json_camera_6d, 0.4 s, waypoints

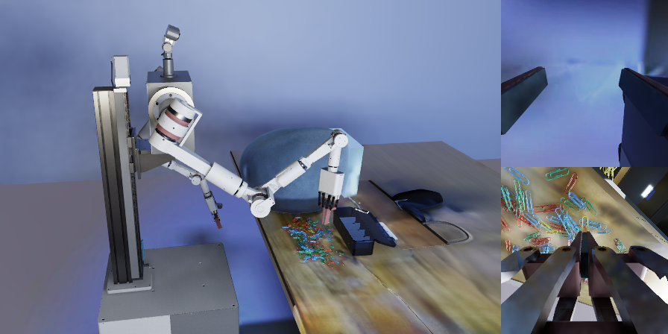R 276 195 1812, -9 96 26, 66 25 -70, 0. L -169 313 2667, 30 88 38, 18 34 -92, 78. Base. Camera 873, 0 -94 -34
{"right": {"position": [0.276, 0.195, 1.812], "rotation": [0.742, -0.109, 0.661, 0.664, 0.253, -0.704], "gripper": 0.000}, "left": {"position": [-0.169, 0.313, 2.667], "rotation": [0.937, -0.344, 0.059, 0.182, 0.337, -0.924], "gripper": 0.078}, "base": [0.000, 0.000, 0.000]}

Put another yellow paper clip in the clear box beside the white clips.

{"right": {"position": [0.321, 0.152, 1.818], "rotation": [0.784, -0.161, 0.599, 0.619, 0.262, -0.740], "gripper": 0.000}, "left": {"position": [-0.169, 0.313, 2.667], "rotation": [0.937, -0.345, 0.059, 0.182, 0.337, -0.924], "gripper": 0.078}, "base": [0.000, 0.000, 0.000]}
